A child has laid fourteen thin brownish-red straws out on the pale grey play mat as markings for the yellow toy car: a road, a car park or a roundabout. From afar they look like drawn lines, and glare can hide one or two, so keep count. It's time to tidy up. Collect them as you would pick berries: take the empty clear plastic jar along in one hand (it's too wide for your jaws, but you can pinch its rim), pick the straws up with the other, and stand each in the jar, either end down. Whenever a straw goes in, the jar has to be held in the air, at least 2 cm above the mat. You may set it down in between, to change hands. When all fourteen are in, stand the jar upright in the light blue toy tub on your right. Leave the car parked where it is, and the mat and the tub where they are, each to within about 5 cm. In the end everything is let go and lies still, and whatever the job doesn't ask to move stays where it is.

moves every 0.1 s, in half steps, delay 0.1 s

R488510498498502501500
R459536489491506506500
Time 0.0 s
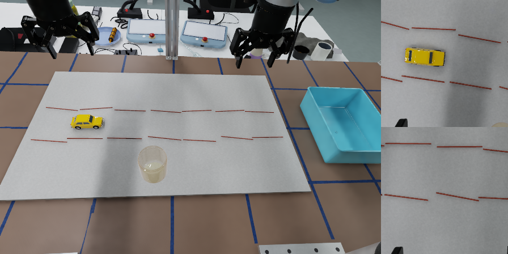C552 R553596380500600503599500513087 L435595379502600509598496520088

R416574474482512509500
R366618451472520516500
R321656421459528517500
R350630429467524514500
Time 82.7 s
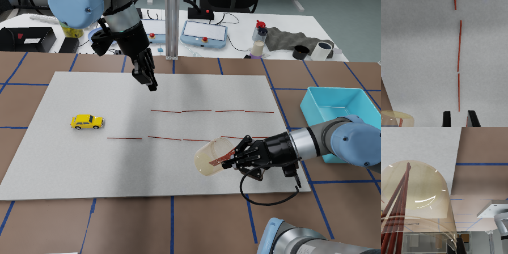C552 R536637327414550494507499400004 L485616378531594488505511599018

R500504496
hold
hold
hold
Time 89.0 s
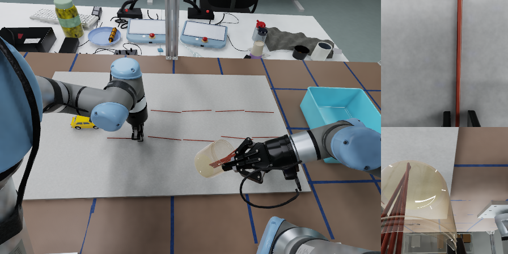C552 R536638326414550494506499400004 L469676374500600500496500600018

L498498496500502500483
L498498496500502500483
hold
L497498499498500501488
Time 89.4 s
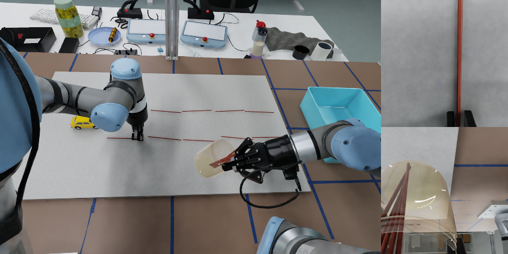C552 R536638326414550494506499400004 L470676374500600501497499600012

L497492499
L497480499
L497470499
L497470499
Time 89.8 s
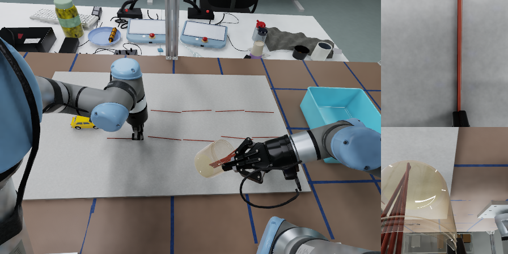C552 R536638326414550494506499400004 L470676373500600500497500600002

L499470503
L497476503
L497482503
L497486503
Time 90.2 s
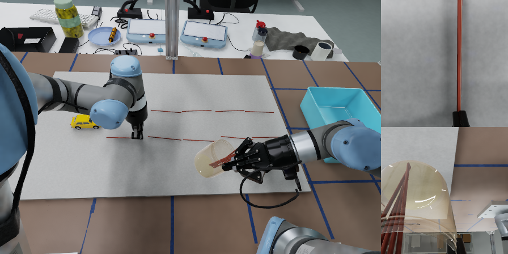C552 R536638326414550494506499400004 L469674373500600499497501600002

L497486503
L497488503
L499490503
L498494501
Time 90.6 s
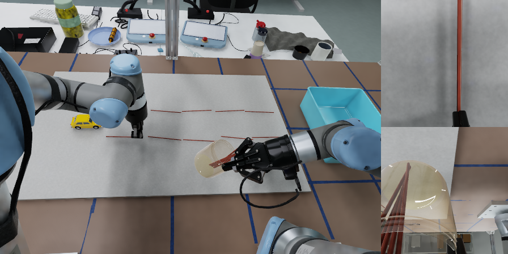C552 R536638326414550494506499400004 L469673373500600499497501600002

hold
hold
hold
L500504500
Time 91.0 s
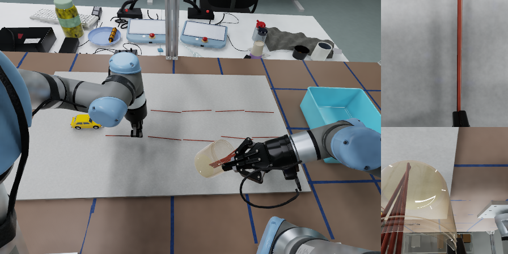C552 R536638326414550494506499400004 L469672373500600500497500600002

L500504500
L500504500
L500504500
L502504499
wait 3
L513492501503498497498
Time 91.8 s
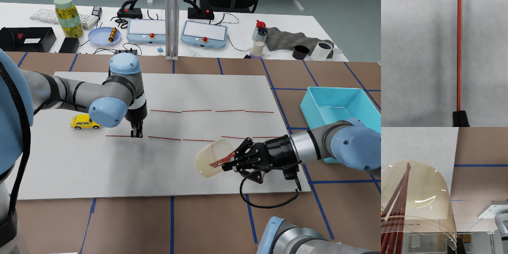C552 R536638326414550494506499400004 L469673373500600500497500600002

L551472508513494488498
L606440515527488476498
L670394515540482460498
L731344505549478441498
L696364500542482449498
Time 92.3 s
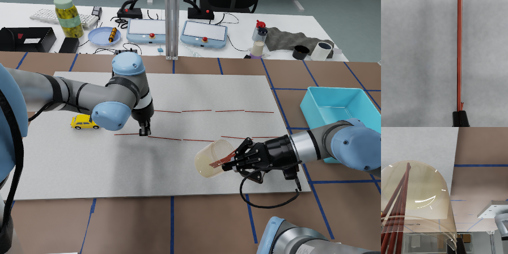C552 R536638326414550494506499400004 L477669375505600506493494600002

L729326474542484433498
L670366472529490449498
L705322441531492433498
L656360448522496448498
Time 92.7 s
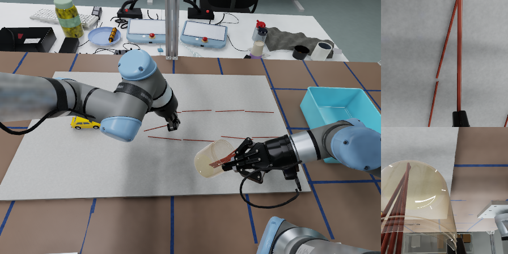C552 R536638326414550494506499400004 L506649374530591527481478596002

L688314411524498432498
L642354425518500448498
L667314385517506435498
L623356405512506450498
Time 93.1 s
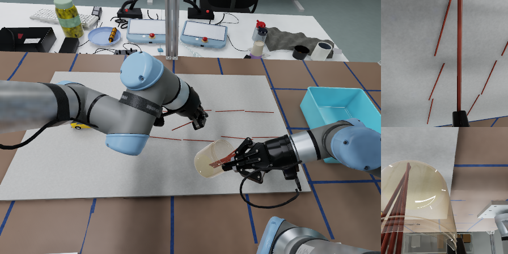C552 R536638326414550494506499400004 L524632367548580536474474593002

L637324369510512440498
L631314345507516437498
L603348372505514448498
L589356369504514451498
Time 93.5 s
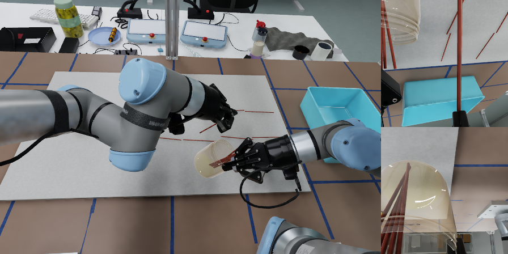C552 R536638326414550494506499400004 L543610352569562537471477593002

L562388393502512462498
L542422423500510474498
L525450449500506485498
L512472471501504491498
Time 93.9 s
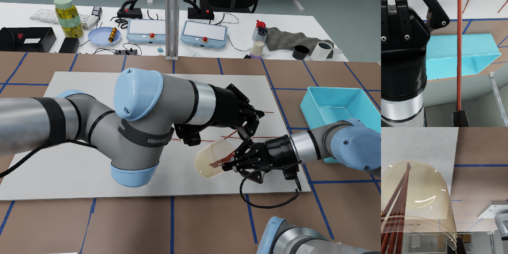C552 R536638326414550494506499400004 L552596338580549534472481594002

L505484485
L501490493
L500494496
L501496497
